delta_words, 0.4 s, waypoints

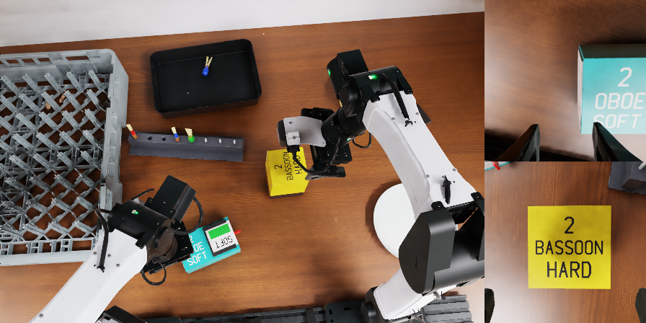R 120 748 303, -40 91 -7, -13 2 99, 92. L -156 823 119, -1 100 -1, 92 1 39, 36. Camera 915, -1 93 36, 100 1 0

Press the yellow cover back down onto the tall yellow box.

R right 2 up 18 away 4 tipaway 2 tipleft 1 open 1 L right 0 close 1
